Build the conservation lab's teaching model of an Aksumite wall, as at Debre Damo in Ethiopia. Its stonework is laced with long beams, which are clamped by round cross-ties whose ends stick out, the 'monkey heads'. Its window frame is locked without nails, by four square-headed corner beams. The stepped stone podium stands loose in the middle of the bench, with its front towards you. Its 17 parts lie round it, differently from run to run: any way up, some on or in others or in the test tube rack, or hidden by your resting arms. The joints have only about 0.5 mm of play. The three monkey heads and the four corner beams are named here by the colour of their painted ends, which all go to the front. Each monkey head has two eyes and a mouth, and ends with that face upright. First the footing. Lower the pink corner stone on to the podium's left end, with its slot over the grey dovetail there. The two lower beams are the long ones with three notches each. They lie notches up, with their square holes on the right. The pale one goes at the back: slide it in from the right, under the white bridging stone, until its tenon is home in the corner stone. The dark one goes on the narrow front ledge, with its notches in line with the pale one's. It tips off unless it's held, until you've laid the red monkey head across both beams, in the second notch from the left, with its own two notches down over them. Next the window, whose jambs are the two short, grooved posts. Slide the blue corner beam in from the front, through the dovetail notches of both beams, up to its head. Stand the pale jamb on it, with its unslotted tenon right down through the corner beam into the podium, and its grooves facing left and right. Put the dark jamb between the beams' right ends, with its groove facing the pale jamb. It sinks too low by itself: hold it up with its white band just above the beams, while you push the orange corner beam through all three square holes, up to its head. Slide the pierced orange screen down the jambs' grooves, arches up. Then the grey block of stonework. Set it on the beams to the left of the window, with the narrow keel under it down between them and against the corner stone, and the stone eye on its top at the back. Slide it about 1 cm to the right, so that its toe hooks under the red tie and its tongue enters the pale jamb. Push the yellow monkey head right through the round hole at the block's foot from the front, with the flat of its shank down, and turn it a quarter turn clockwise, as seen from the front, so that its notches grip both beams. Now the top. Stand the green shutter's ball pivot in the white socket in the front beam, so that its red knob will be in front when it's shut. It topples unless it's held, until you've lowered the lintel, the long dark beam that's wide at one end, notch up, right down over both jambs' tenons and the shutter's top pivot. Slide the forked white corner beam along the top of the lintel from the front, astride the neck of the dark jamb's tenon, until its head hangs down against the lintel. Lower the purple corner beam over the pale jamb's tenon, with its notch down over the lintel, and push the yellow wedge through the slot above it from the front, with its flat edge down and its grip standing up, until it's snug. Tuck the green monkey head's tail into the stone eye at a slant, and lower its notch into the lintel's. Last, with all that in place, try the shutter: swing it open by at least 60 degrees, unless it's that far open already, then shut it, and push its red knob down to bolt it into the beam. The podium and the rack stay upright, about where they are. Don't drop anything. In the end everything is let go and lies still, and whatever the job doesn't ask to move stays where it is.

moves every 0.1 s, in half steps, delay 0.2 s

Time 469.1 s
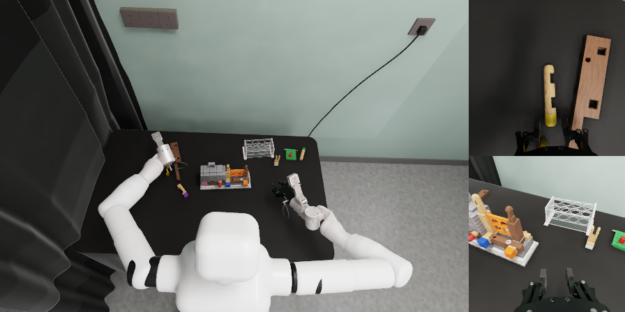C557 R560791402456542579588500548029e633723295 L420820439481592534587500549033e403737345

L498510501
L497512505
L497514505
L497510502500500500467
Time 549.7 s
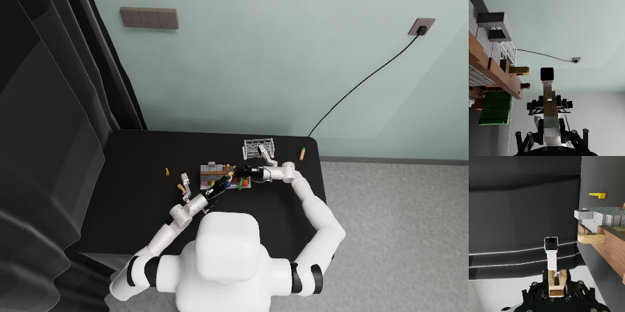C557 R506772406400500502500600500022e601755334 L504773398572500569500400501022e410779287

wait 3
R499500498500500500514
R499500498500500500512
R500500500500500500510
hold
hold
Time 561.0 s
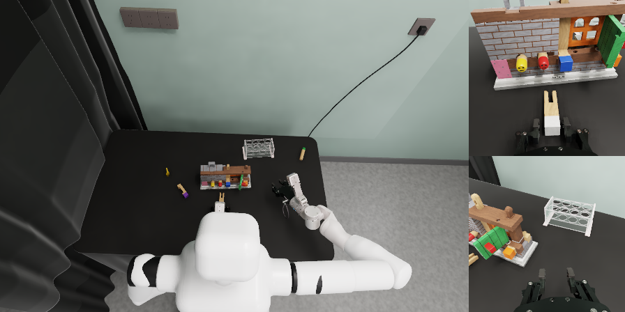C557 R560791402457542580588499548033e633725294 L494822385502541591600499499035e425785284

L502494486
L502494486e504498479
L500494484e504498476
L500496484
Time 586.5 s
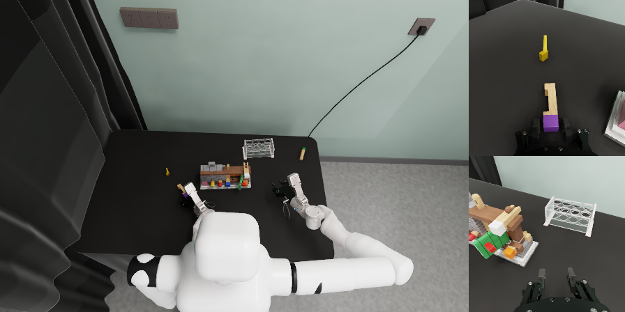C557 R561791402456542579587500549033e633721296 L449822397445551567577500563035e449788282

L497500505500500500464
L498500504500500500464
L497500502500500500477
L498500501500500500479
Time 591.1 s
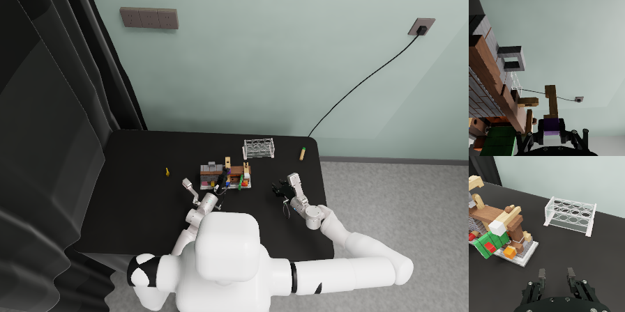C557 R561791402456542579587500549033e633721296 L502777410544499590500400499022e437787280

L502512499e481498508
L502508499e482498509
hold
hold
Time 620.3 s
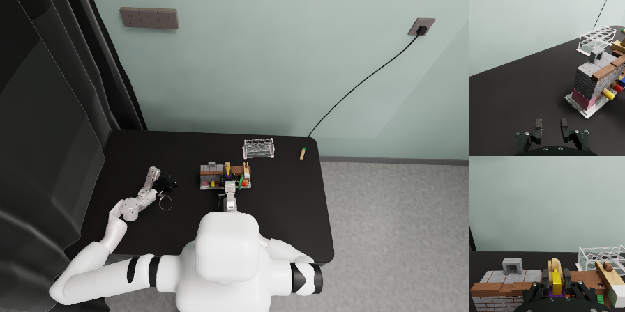C557 R503782413493500600600500507022e578784308 L437791405547543578586500449029e379745280

R500502464
R501502479499500498485e501506476
R500504490500500500485e496506482
R502504499500500500491
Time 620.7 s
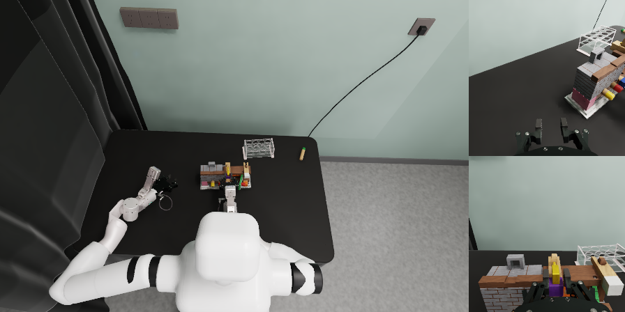C557 R503782407493499600600500507019e579784306 L437791405547543578586500449029e379745280

hold
hold
hold
hold
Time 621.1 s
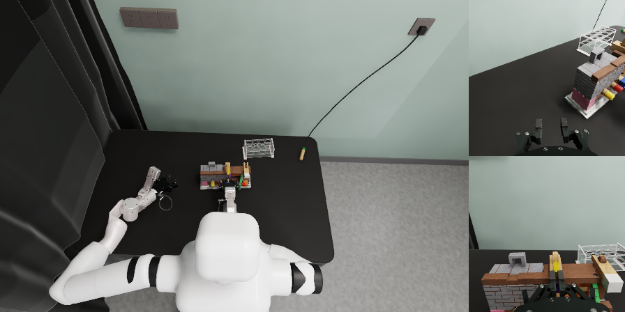C557 R503782406492499600600500508004e579785304 L437791405547543578586500449029e379745280

R502500509
R501500517
R499498521
R498498520
R498498517
R498498514
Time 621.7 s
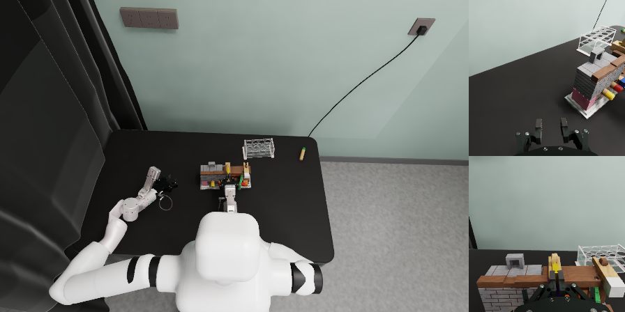C557 R503783409492500600600499508004e579785305 L437791405547543578586500449029e379745280

R497496510
R497498510
R498498507
R500498503
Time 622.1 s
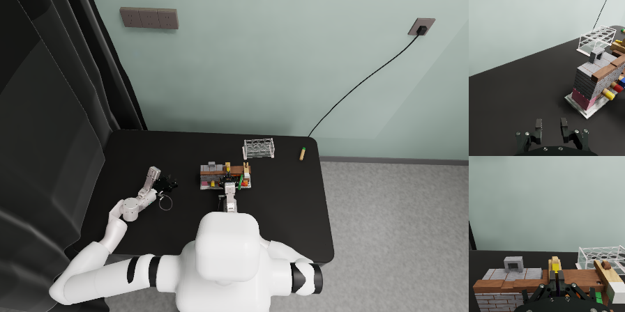C557 R503783412493500600600499507004e578785307 L437791405547543578586500449029e379745280

R501498492
R502498483
R501498479
R496502485
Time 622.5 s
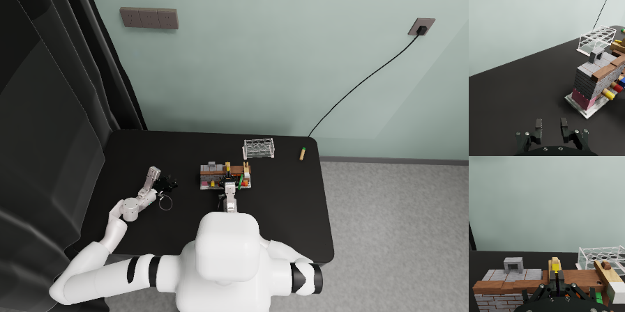C557 R503782411493499600600499507004e578785306 L437791405547542578586500449029e379745280

R497502487e496504485
R499500486e496506482
R500500484
R499498483
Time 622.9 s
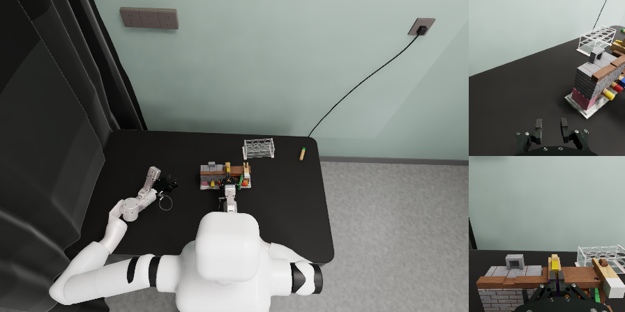C557 R503783408493499600600499507004e578785304 L437791405547542578586500449029e379745280

R500500487
R498500494
hold
hold
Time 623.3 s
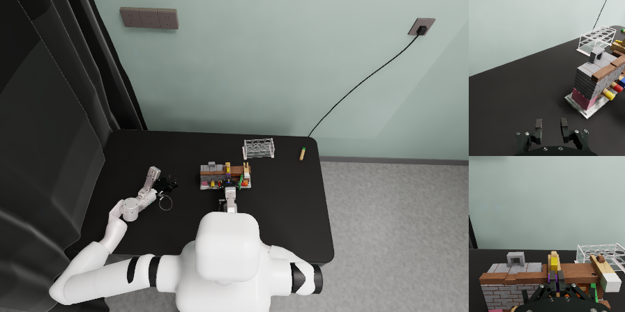C557 R503783406493499600600499507004e579786302 L437791405547542578586500449029e379745280

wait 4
R525488506494502502528
R551474513488506501528
R568462518488508501519
R543472512494506502500
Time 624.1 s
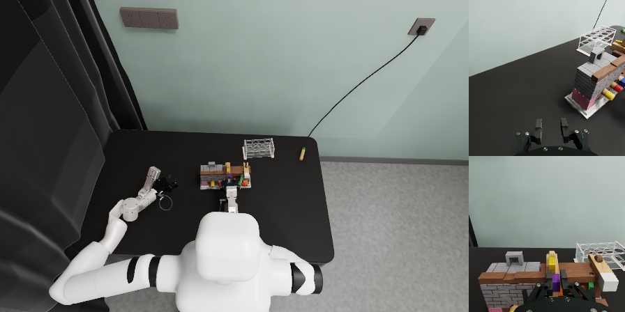C557 R506782407493503600600500507020e580785302 L437791405547542578586500449029e379745280

R545478515492506503500
R559484520487506503500
R573472524488508501500
R545480515493506501500e507500492
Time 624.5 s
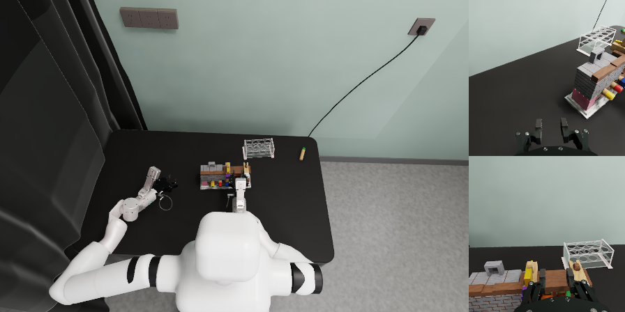C557 R518777410498512599600502502031e585784302 L437791405547542578586500449029e379745280

R546492520494506502500e504500492
R557506527488506504500
R574506533487508503500
R547498521493506501500
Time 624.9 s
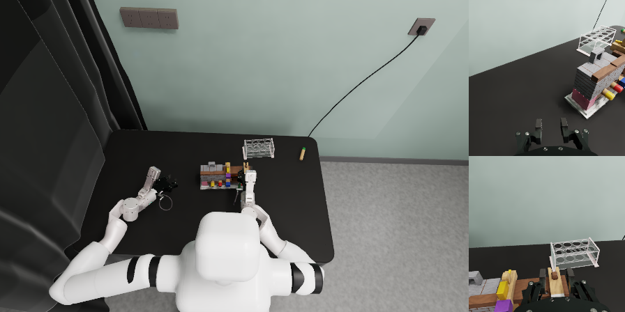C557 R528776414501520598600503498031e587783301 L437791405547542578586500449029e379745280

R546504523493506501500
R554514529488506501500
R571516535488510501500
R547508524493506501500
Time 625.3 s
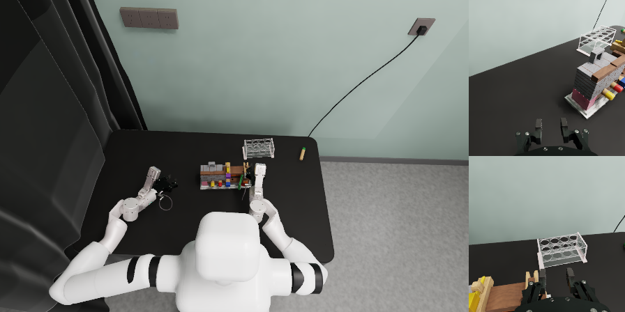C557 R538778419505528596600504494031e590782302 L437791405547542578586500449029e379745280

R544510524493506501500
R556518529488506501500
R571518535487508503500
R547508524493506501500
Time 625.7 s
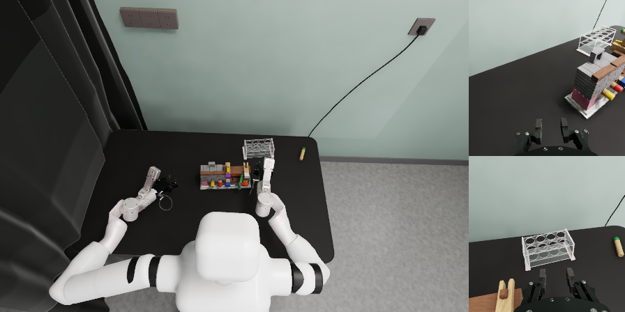C557 R548781424508535593599504490031e591781303 L437791405547542578586500449029e379745280

R547508524493506501500
R556518529488506501500
R573518537488510501500
R547510524493506501500
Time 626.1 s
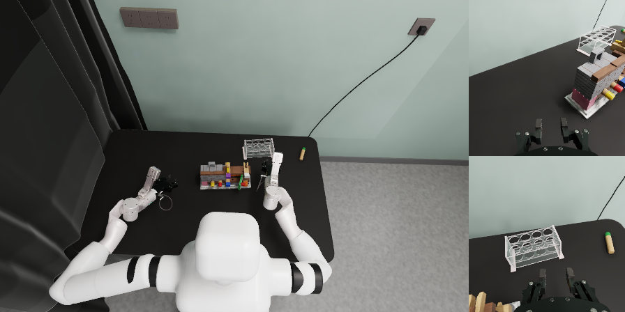C557 R558784429511542590599504486031e593779306 L437791405547542578586500449029e379745280

R546510523493506501500
R555516528488506501500
R570518537486510501500
R547508524493506501500
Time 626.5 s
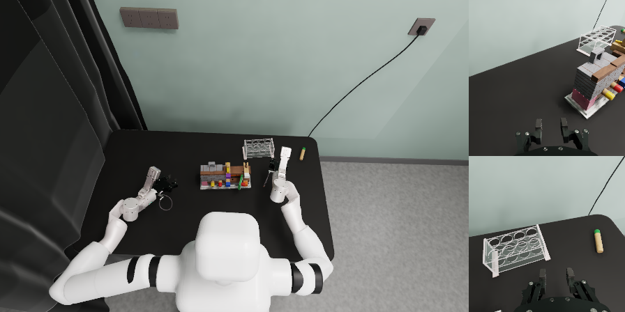C557 R566787433514548587598504483031e594778308 L437791405547542578586500449029e379745280

R543512525494506502500
R554524529490506503500
R566526535487508503500
R544514524493506501500
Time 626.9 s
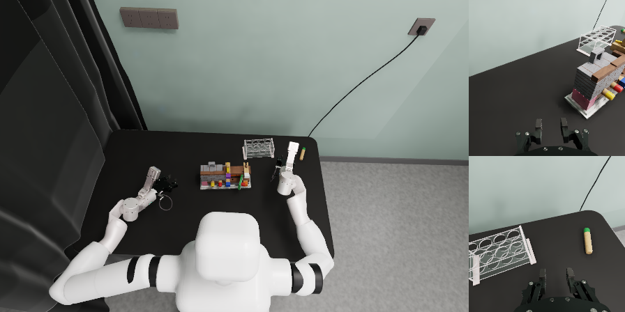C557 R576791439516554582598503478031e595776313 L437791405547542578586500449029e379745280

R539520523493506501500
R544534529491506502500
R551544536488506501500
R533528522493504501500
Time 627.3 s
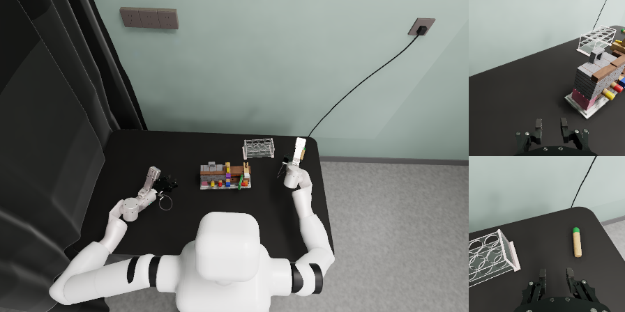C557 R585796444519560578597503474031e595773318 L437791405547542578586500449029e379745280

R530528522496504501500
R532542528493504501500
R542548531490506500500
R527530522494504502500
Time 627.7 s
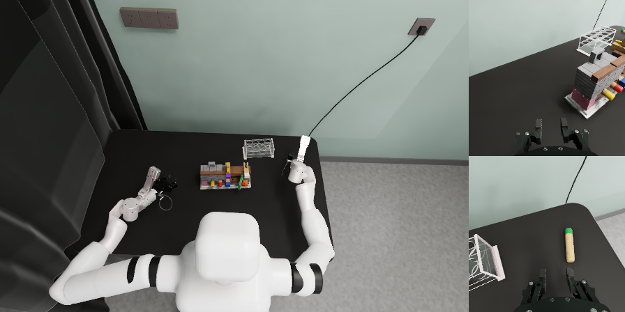C557 R594805450521565573596501471031e595770323 L437791405547542578586500449029e379745280

R522524518496502501500
R520526520496502501500
R521524517
R517518515496502501500
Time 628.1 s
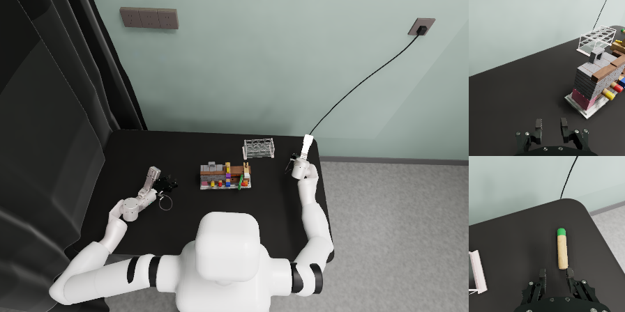C557 R599810454522568570595501469031e594767328 L437791405547542578586500449029e379745280

R513516510
R510510510
R509510508498502501500
R508510507
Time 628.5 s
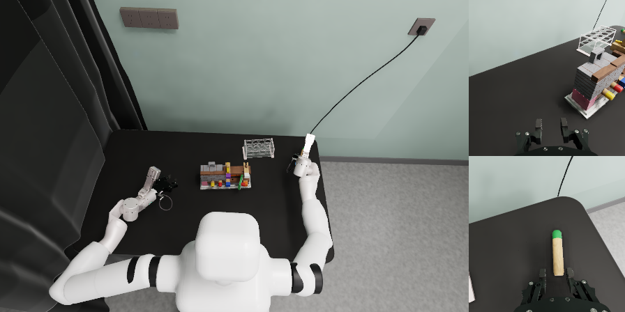C557 R602814456522570568595500469031e593765331 L437791405547542578586500449029e379745280

R506510508
R509510508497502500500
R505506506
R498500504
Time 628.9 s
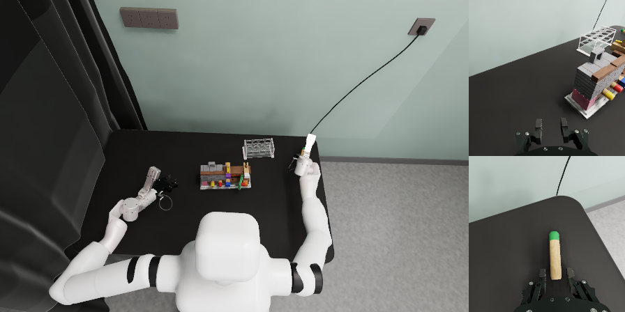C557 R604816457523570567595500467031e592763333 L437791405547542578586500449029e379745280

hold
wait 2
R503510510
R506518518
R505516516
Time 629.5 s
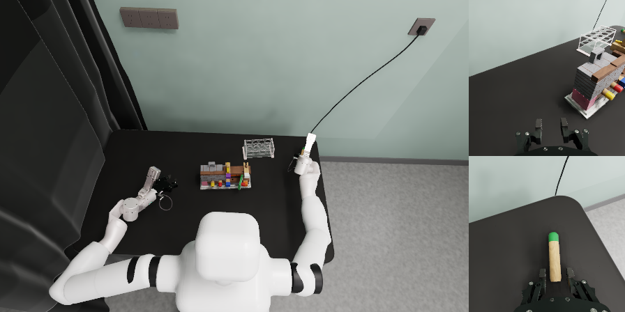C557 R604817458523571567594500467031e591762335 L437791405547542578586500449029e379745280

R503512513
R503510513
R504510512
R503506508
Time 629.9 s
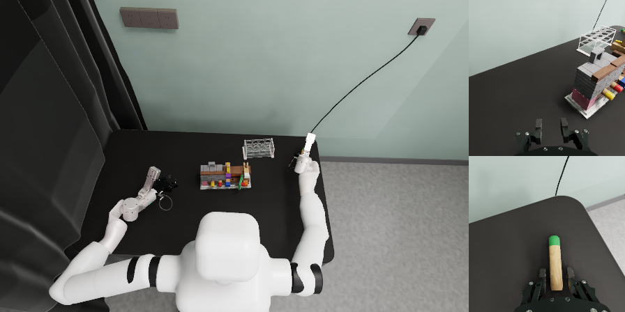C557 R605821461523571567594500467031e589760338 L437791405547542578586500449029e379745280

R503506508
R503506510
R503508510
R501504507
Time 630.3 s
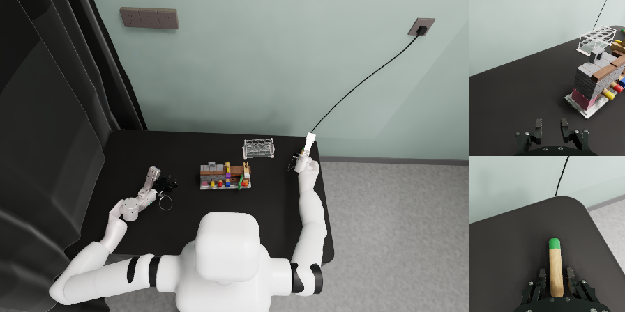C557 R606822463523571567594500467031e587758340 L437791405547542578586500449029e379745280

R500502503502500499469
R501500502503500500469
R500502500501500502481
R502500499500500500483
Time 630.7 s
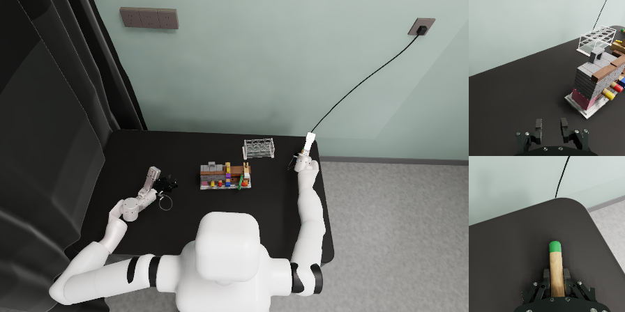C557 R606823464523570567594500467019e586757342 L437791405547542578586500449029e379745280

R502500499500500500483
R500500500500500500483
hold
hold
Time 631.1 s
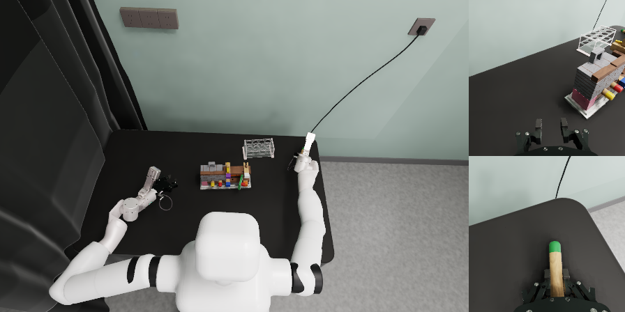C557 R606823464523570567594500467018e587757341 L437791405547542578586500449029e379746280

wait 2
R500486497 L528494493503502498500
R501470494 L557486488508504494500
R502462496 L569482484510504490500
R489454509507496499490 L569480487511504489500
R479448522512492499490 L572478484511504489500
R476448524512490499490 L567480485510504490500
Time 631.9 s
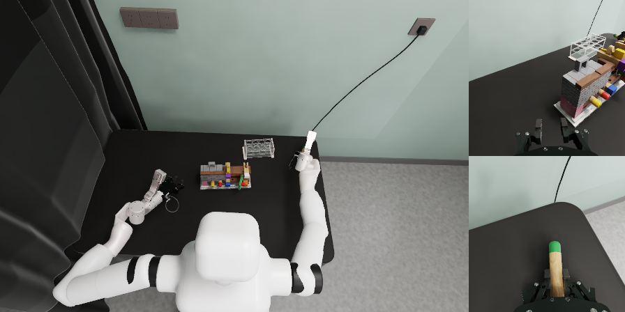C557 R605816464523569568595500468018e589758340 L448788403550535579585499447029e381750279

R475448530513488497490 L566480486510504490500
R468444538518486496490 L563480489510504490500
R464440538520486497490 L564480488510504490500
R475458527513492497490 L544486491507502492500
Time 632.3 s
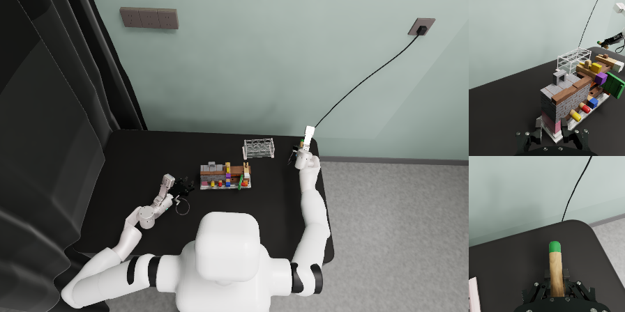C557 R599806470517562576597502476018e590758339 L461785400554527580583497444029e385755278

R473458524512490496490 L545486490507502492500
R463448527515486496490 L554482491508502491500
R455440530518484496490 L566478486508504491500
R473456521513490497490 L545484493507502492500
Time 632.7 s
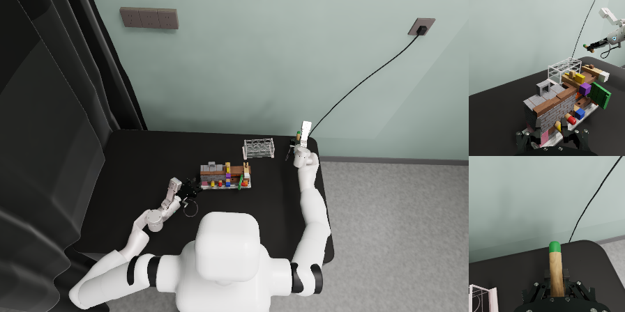C557 R593797475512554583599502484018e590757340 L471782397557520580582496443029e388760278

R471458518512488496490 L545484493507502492500
R459450519515484496490 L553484489508502491500
R452440523518482496490 L563480486510504490500
R468458515512488496490 L545484490507502492500
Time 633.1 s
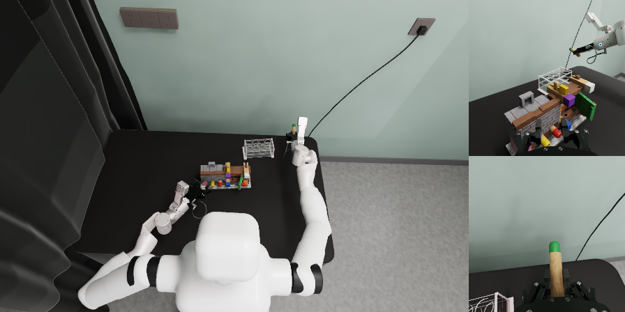C557 R586788479505545589600501494018e591756341 L481779395559513580581496441029e393766279

R468458515512488496490 L545486493505502493500
R458448518515484496490 L555482489508504491500
R449440520516482495490 L564480488510504490500
R464458513512488496490 L542488492505502493500
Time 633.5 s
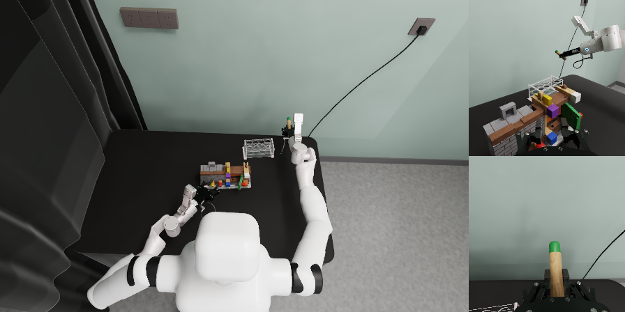C557 R578779483496536593600499504018e591754341 L491776393561505579579495439029e398770279

R462460510512488496490 L519494498
R451452508515482493490 L504498502
R442442510518480494490
R464462506510488497490
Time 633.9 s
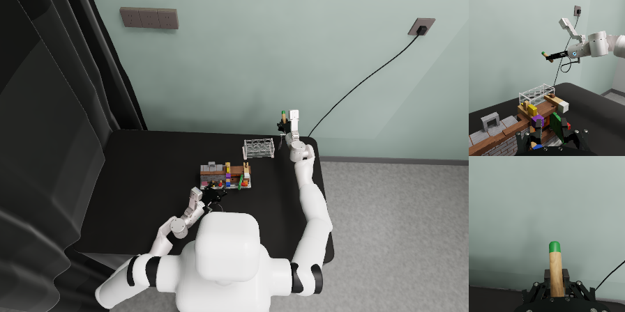C557 R572772485489529595599496513018e591753342 L496775392562502578578494438029e402773280

R462466500509486495490
R448458495512480493490
R441450496517478492490
R441452493517480492490
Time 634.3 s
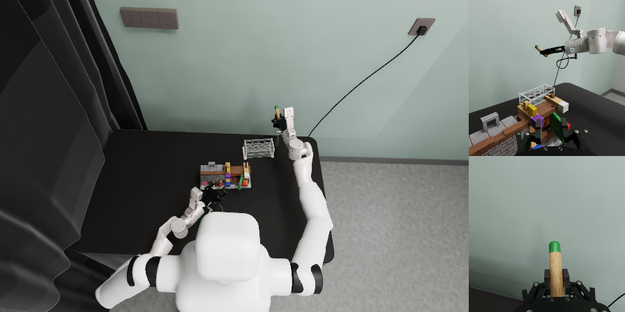C557 R561762485477521595596490526018e591751343 L497775392562502578578494438029e402774280

R440454491515480490490
R439454490514478492490
R439454487514478492490
R438456483515476490490
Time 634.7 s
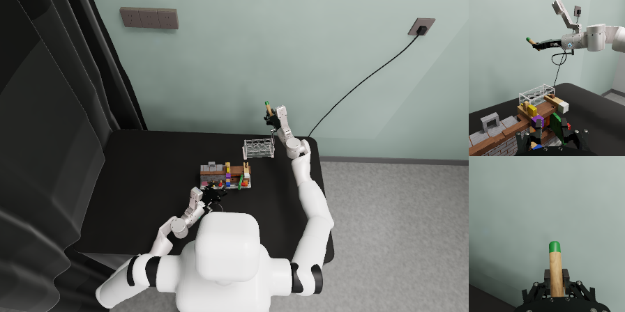C557 R550755484465513593591482537018e591750344 L497775392562502579578494438029e402774280

R441462483514478492490
R445468479513478490490
R438468473514476489490
R447474475513480490490
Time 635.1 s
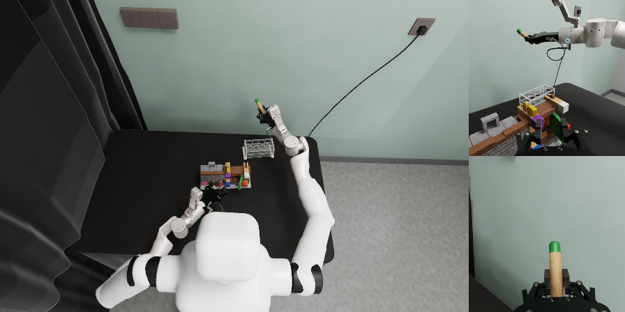C557 R537746480450507586582471550018e591747345 L497775392562502579578494438029e402774280

R448478470511478489490
R443480463513476487490
R451480470511480489490
R451484467511478489490
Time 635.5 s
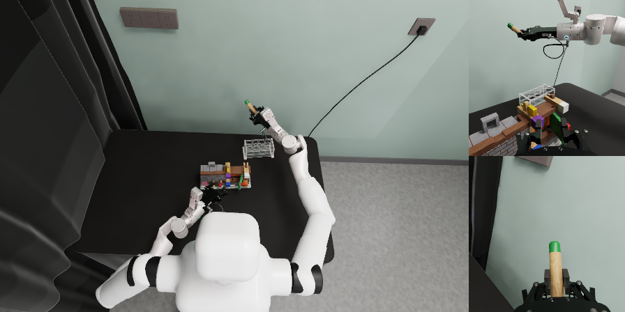C557 R527742475438504579572462558018e591746346 L497775392562502579578494438029e402774280

R445484459512474486490
R456488466509480488490
R455490462511478489490
R449494451513474484490
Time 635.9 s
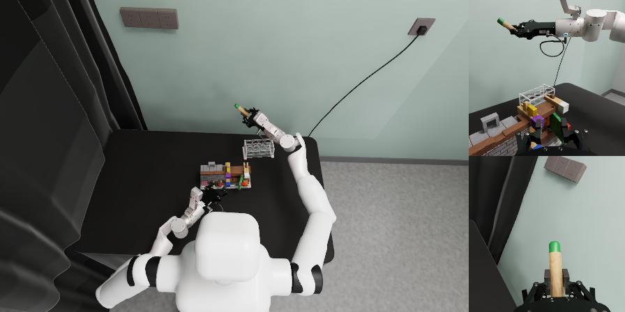C557 R516739467426505567557451566018e591744347 L497775392562502579578494438029e402774280

R464498464509482488490
R467500462509480488490
R462508449511474481490
R472506461507482487490
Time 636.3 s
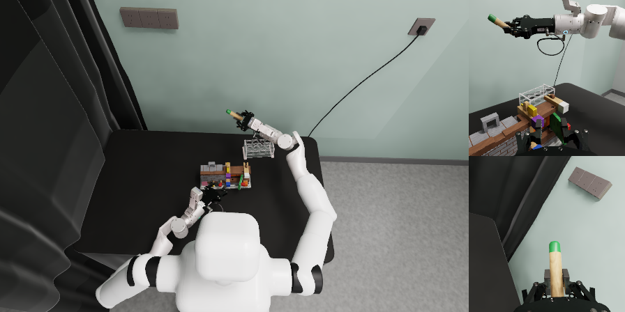C557 R509739459418507556543443570018e591743347 L497775392562502579578494438029e402774280

R473506460507480487490e498500501
R468514446511474481490
R475504461509482488490
R478510459507480487490
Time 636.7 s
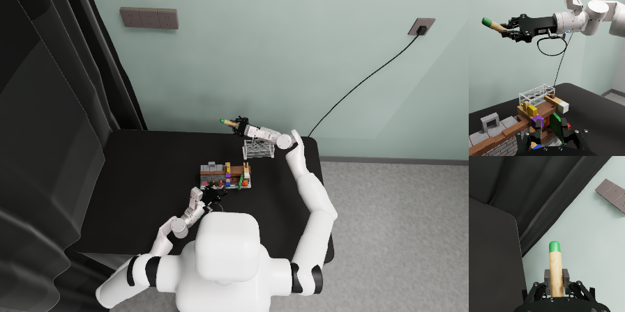C557 R502742448410515541521434572018e591741348 L497775392562502579578494438029e402774280

R475520443511472481490
R483514462507482487490
R489518463506482485490
R488528446510474480490
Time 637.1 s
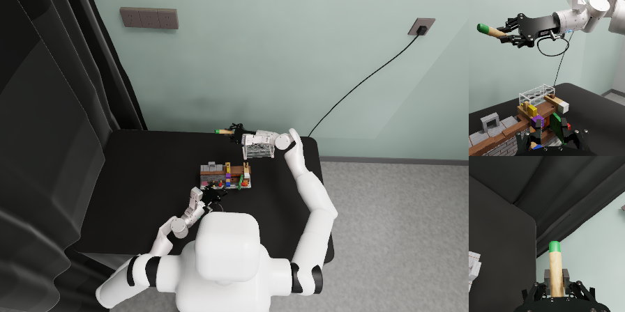C557 R498745440407522529504429570018e591740349 L497775392562502579578494438029e402774280

R492536438511472476490
R497540438510472474490
R500522464506482485490
R503522465506482485490
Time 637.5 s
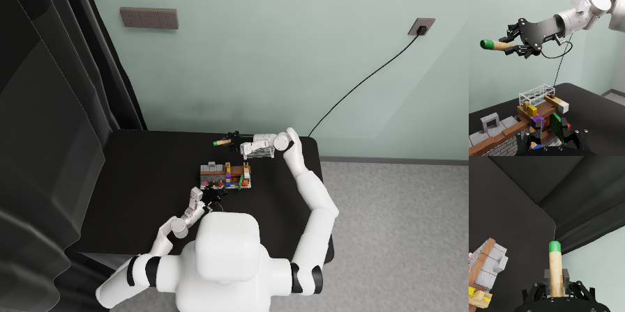C557 R497751430407534514483426565018e592738349 L497775392562502579578494438029e402774280

R506536449508476478490
R504524466506484485490
R510524467506484485490
R516538452508476478490
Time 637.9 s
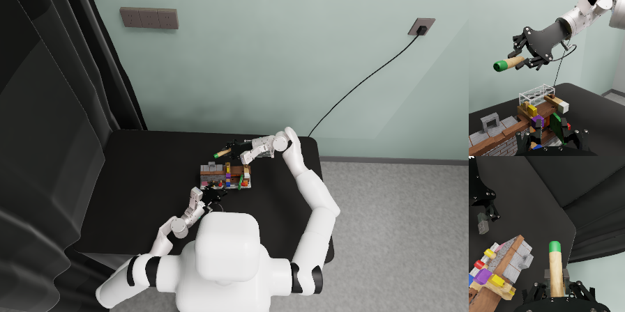C557 R497758421411546502463426557018e593736349 L497775392562502579578494438029e402774280

R522544450509474475490e511466504
R522534463507478479490e509460505
R525530473505482481490
R513516484504490489490
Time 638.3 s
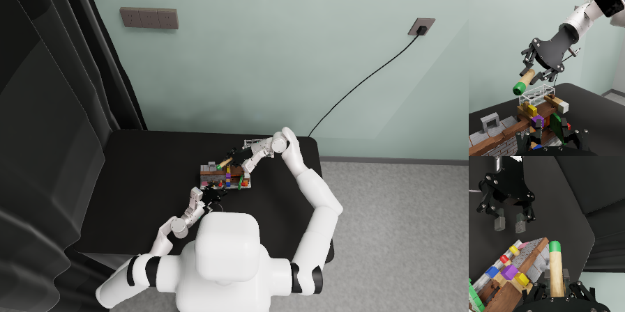C557 R500764412418557492446430547018e594734349 L497775392562502579578494438029e402774280

R510512487504492492490
R512512486503492490490e507468502
R512514486503492490490e507462502
R514514489504492492490
